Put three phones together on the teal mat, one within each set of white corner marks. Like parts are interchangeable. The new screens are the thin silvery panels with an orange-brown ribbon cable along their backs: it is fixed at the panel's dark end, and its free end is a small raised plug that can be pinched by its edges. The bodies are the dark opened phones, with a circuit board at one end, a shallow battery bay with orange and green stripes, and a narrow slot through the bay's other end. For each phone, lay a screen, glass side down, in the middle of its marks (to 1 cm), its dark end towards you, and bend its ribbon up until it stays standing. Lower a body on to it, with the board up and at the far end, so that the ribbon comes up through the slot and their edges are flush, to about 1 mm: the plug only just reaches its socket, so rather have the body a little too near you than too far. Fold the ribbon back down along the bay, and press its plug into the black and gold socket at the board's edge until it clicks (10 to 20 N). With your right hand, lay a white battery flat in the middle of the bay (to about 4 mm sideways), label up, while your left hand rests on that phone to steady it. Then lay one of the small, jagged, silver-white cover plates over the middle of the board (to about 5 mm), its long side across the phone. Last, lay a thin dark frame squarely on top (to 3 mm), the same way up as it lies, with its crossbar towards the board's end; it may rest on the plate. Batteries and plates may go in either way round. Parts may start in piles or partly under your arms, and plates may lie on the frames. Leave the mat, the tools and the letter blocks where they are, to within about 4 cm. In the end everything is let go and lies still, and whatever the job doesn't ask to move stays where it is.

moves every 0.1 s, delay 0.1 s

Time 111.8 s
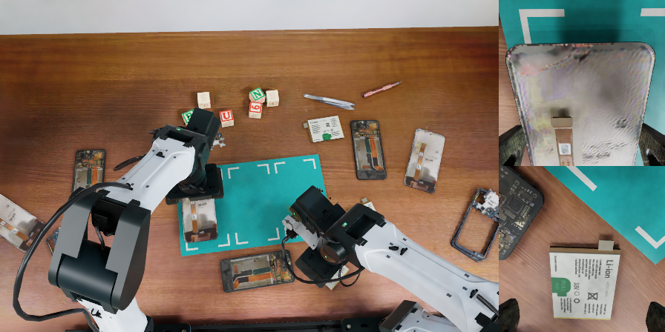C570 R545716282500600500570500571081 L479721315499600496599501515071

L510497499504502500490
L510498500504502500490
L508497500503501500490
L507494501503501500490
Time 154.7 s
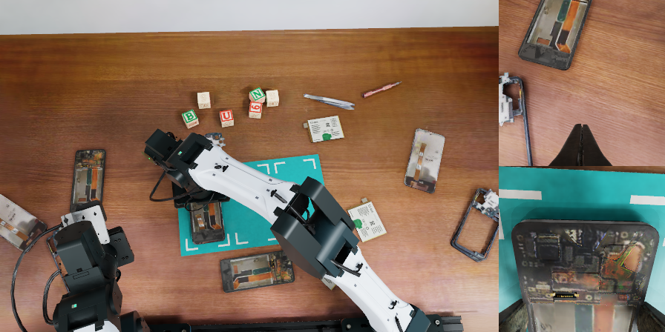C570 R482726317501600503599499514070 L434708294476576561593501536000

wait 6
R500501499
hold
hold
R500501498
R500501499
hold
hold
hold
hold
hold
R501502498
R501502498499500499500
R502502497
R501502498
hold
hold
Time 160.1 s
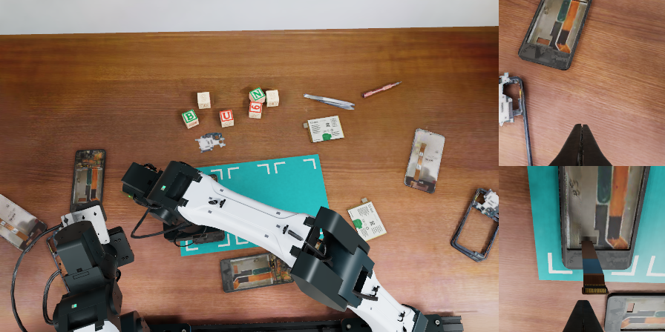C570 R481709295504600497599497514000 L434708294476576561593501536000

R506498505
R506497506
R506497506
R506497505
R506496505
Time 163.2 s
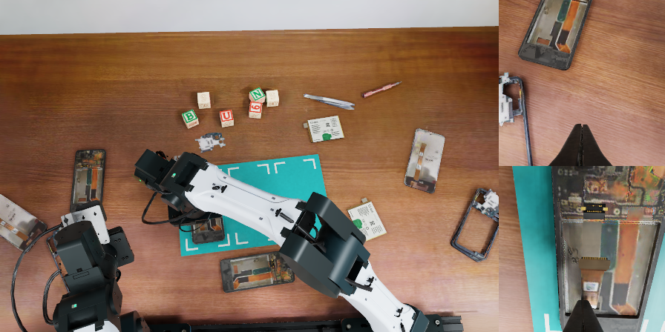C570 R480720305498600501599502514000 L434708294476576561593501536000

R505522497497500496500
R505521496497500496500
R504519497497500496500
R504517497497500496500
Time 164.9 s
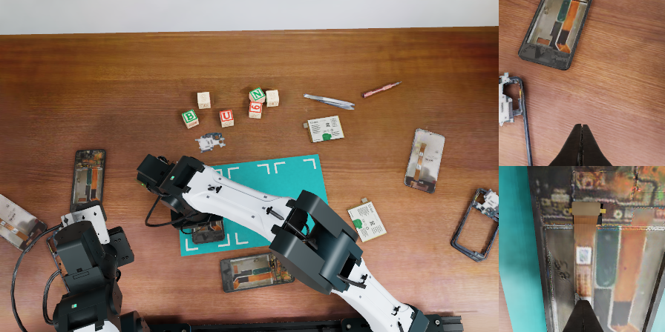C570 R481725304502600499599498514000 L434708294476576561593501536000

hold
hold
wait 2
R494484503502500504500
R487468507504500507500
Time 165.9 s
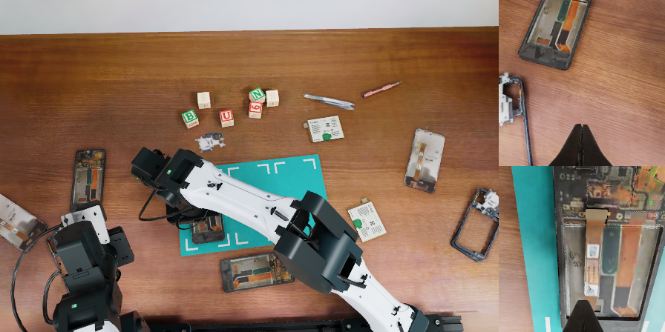C570 R479719306501600499599499514000 L434708294476576561593501536000

R498502524
R501507520
R499502517
R495498520
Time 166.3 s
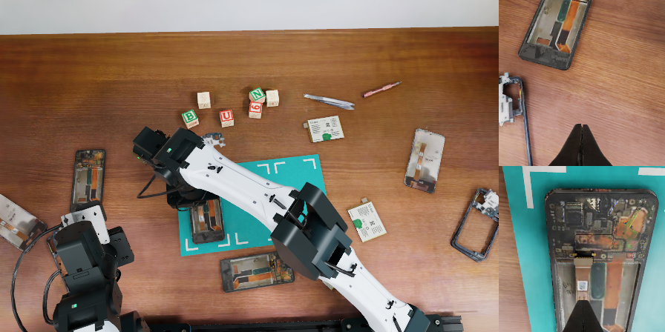C570 R480719313503600498599498513000 L434708294476576561593501536000

R497498516
R499504509
R500508504
R499509502
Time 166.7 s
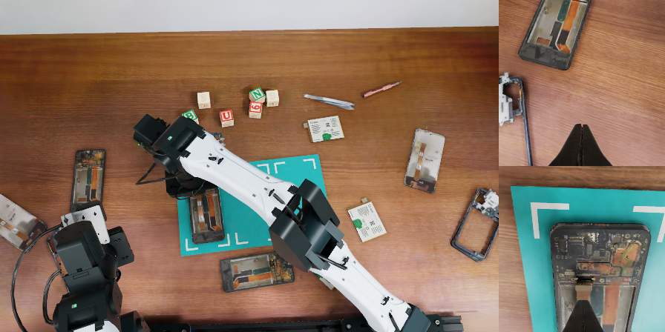C570 R479718319502600499599498513000 L434708294476576561593501536000

R500510501
R500511501
R500511501
R502514499
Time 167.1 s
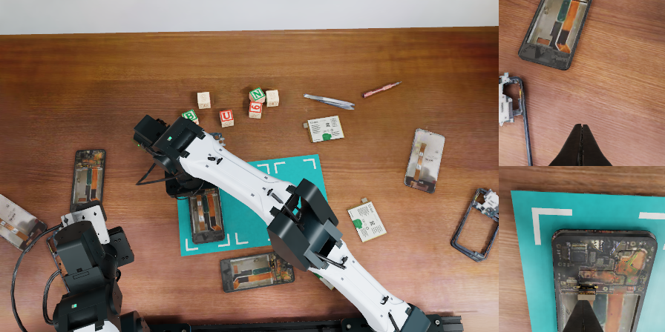C570 R478720319501600500599499514000 L434708294476576561593501536000

R504514498
R505513497
R505511497
R505510497
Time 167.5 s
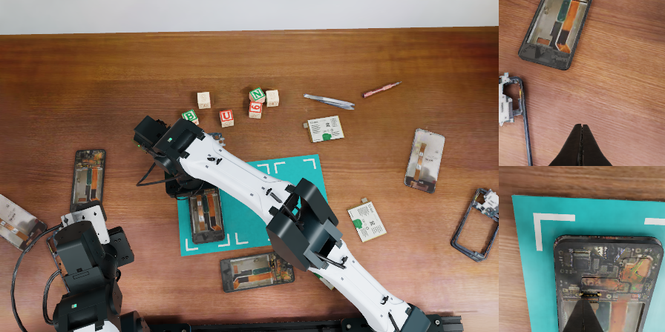C570 R478721320501600500599499514000 L434708294476576561593501536000

R504509498
R504508498
R503506498
R502504498
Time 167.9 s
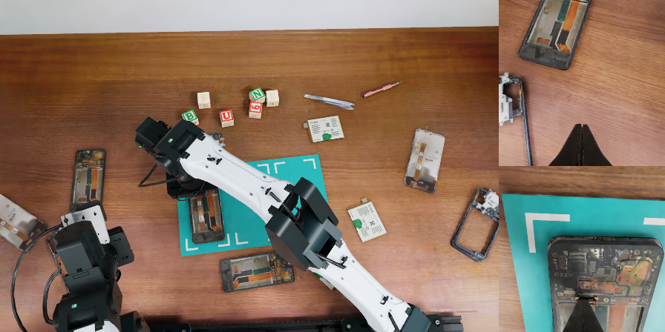C570 R478723320502600499599498514000 L434708294476576561593501536000

R501503498
R500501499
hold
R498498500
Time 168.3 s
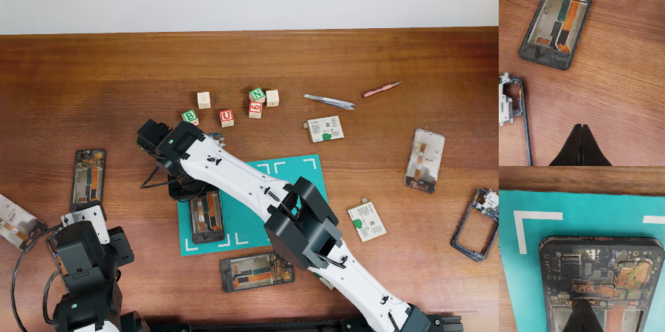C570 R479724319503600498599498514000 L434708294476576561593501536000

R498498500
R498498500
R499498500
R499498500
R499498500
R499498500
R499498501
R499498501
R499498501
R499498501
R499498501
R499498501
R499498501
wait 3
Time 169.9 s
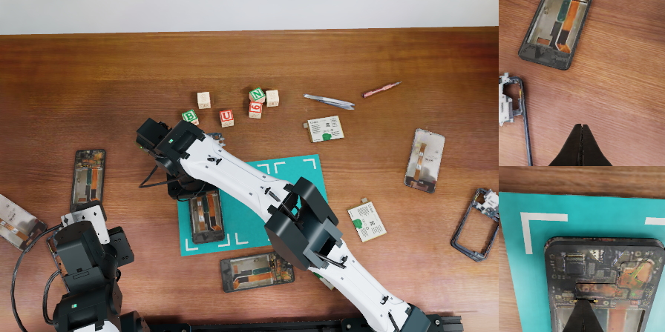C570 R478723319502600499599499514000 L434708294476576561593501536000

hold
R502507498499500498500
R505514496497500497500
R507520495496500495500
R509524493496500494500
R508522494496500495500
R511527492495500494500
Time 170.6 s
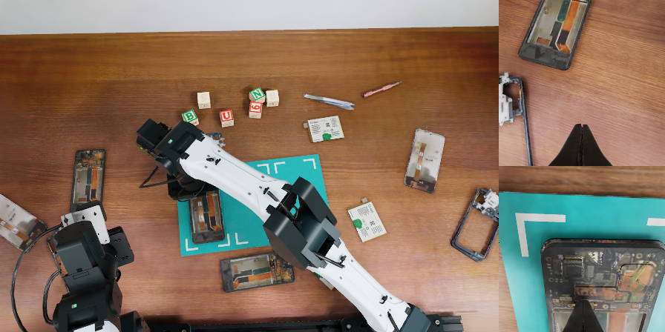C570 R479725319503600498599498514000 L434708294476576561593501536000

R513531490494500492500
R515535488493500491500
R514535489494500492500
R514537489494500492500
R517539487493500490500
R518542486492500490500
R519544485492500489500
R520546485492500488500
R520546485492500488500
R520546485492500489500
R520546485492500489500
R520546485492500488500
R520546484492500488500
R520546485492500489500
R520546485492500489500
R521546485492500488500
R515534488494500491500
R510523492496500494500
R505512496498500497500
R500501500500500500500
R495488504502500503500
R489475509504500506500
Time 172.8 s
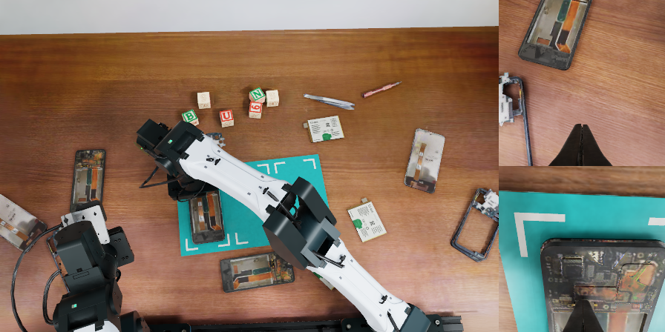C570 R479725319502600498599498514000 L434708294476576561593501536000

R501469501503498504514
R517472491501495501509
R532472481499494498505
R523470487501495500500
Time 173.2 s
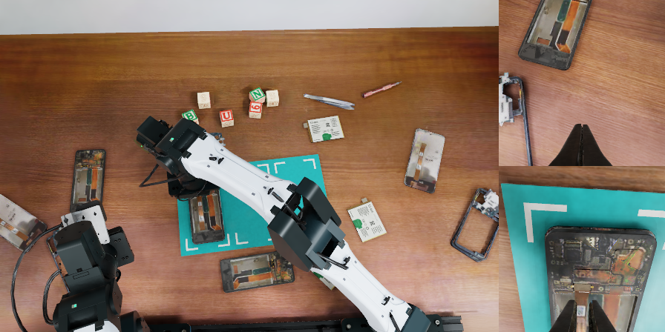C570 R479721319502600498599499516010 L434708294476576561593501536000

R524474488502493502511
R530486484502491502511
R540493479501489500506
R542491478501488500512
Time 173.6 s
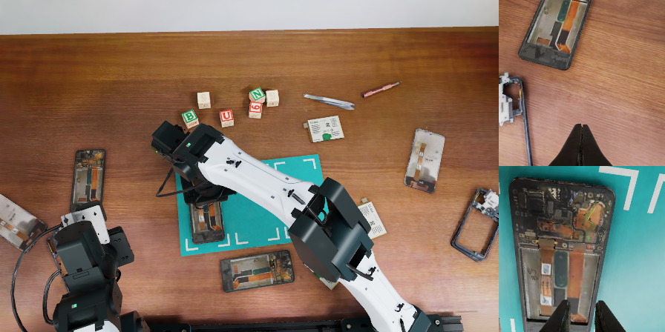C570 R489717313502600498597498523018 L434708294476576561593501536000

R541489479502487501512
R540488479502487501506
R540489479502487501512
R541491479502487501512
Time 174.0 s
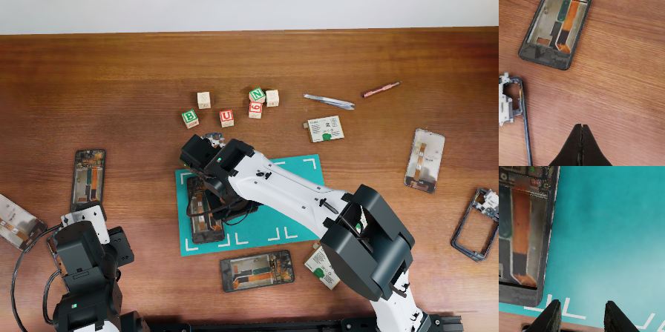C570 R500716307502600497594499533029 L434708294476576561593501536000

R541492479502487501506
R541492478502487501512
R541492478503486501512
R540493479503486501506
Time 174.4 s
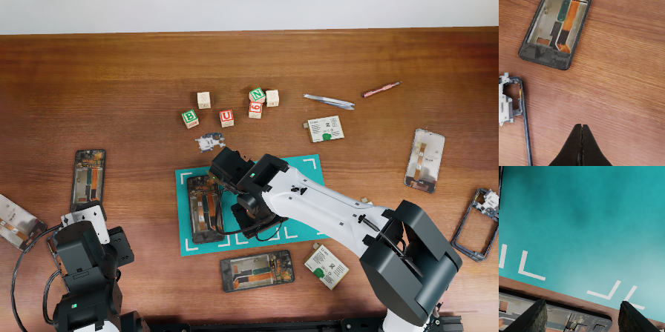C570 R515714299502600498589499546049 L434708294476576561593501536000

R540494479502486500512
R541495479502487500512
R541496479503487500506
R540496479503487501510
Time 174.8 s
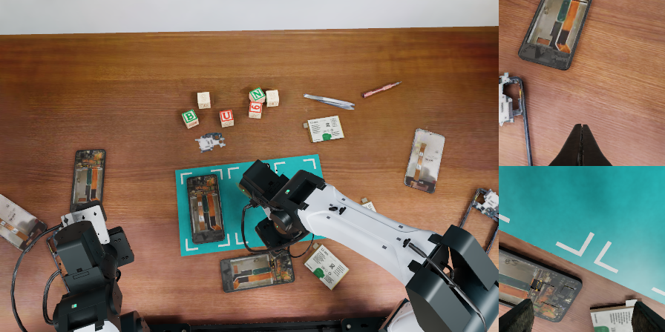C570 R527713292502600498583500556063 L434708294476576561593501536000

R536497481503487501510
R532499484502489500505
R527501485502490500500
R521502488501493499500
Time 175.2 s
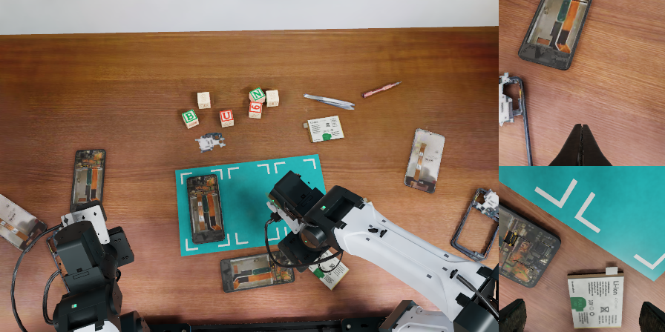C570 R537711287499600500576500565073 L434708294476576561593501536000

R517506490501494499507
R515509491501496499507
R514511491500497499500
R512509493501497499500
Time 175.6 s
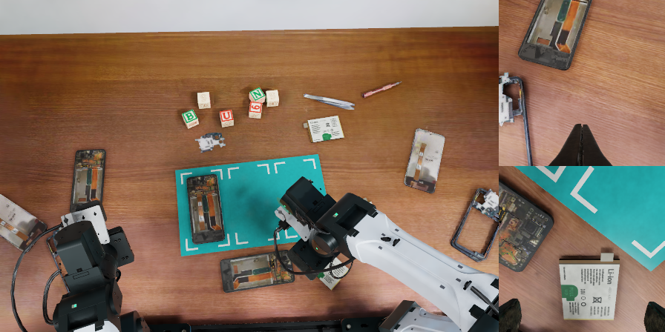C570 R541712285500600500573500569079 L434708294476576561593501536000

R511509494
R511509494
R511509494501498500500
R510508494
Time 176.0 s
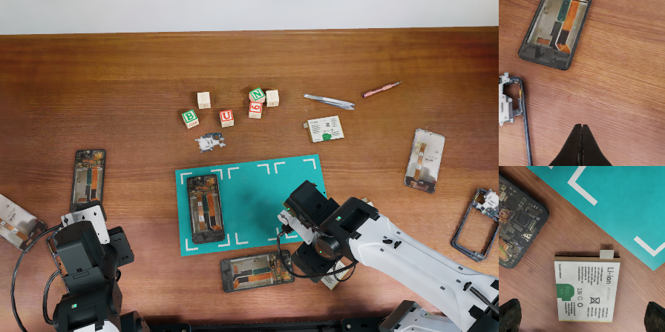C570 R543715284500600500571500570079 L434708294476576561593501536000

R508505495
R506503495
R505502496
R505503496
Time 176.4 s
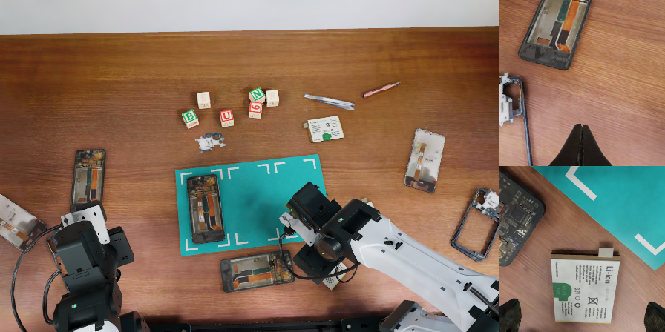C570 R544716283500600499570500571079 L434708294476576561593501536000

R505503496
R505502497
R503501499
hold
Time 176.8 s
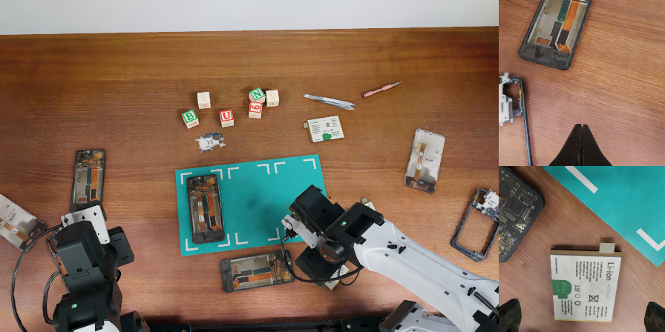C570 R545716282500600500570500571079 L434708294476576561593501536000

hold
hold
R502509499
R502516498499500498500
R504519496498501497500
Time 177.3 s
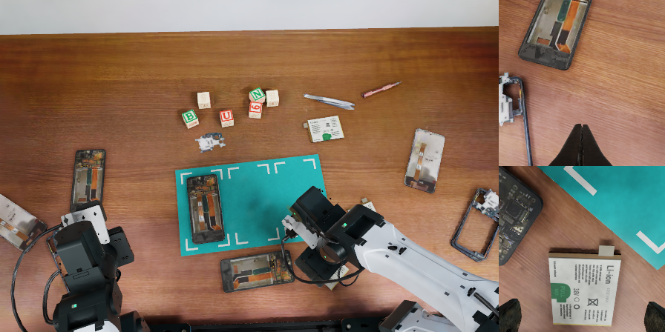C570 R545717283499600501570500571079 L434708294476576561593501536000

R504518496497501497500
R504516495497501497500
R503514497
R501512499499501499500
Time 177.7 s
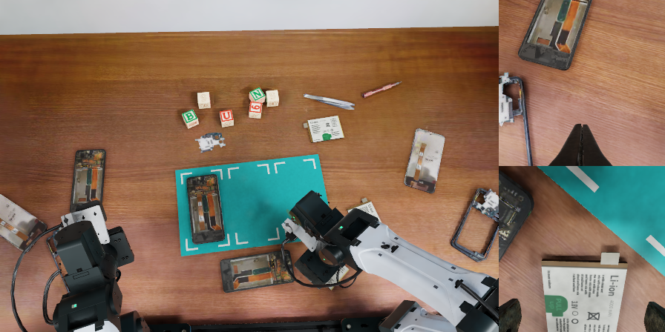C570 R545722282500600501570500571079 L434708294476576561593501536000

R501512499500501500500
R501512499
R503512497
R503509497498501498500
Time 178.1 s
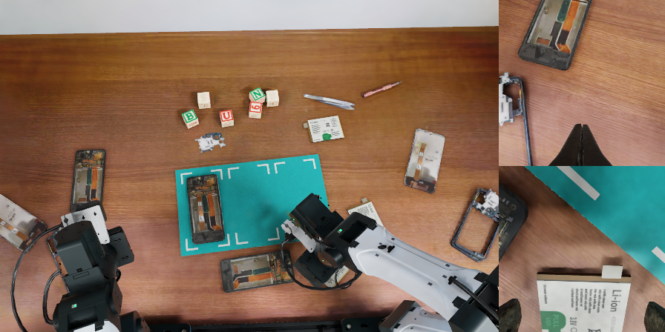C570 R545725283498600503570500571079 L434708294476576561593501536000

R503506497497501498500
R502505498498501498500
R501504498
R501503498
